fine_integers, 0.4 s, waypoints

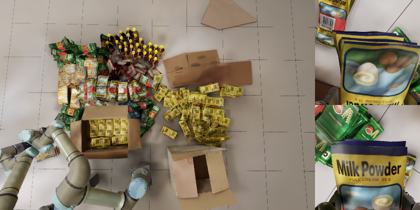R 484 406 271, -7 17 -98, -94 -34 1, 77. L 465 457 267, 16 -42 -89, 94 35 0, 87. Camera 424 -480 1550, 10 -2 -100, -21 -98 0
48351,40606,27130,-24832,17374,2359,7658,46474,45681,26654,15557,22486,-3682,8703

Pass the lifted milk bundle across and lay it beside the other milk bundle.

48350,40577,27106,-24834,17372,2359,3718,46511,45540,26550,15480,22495,-3728,3714
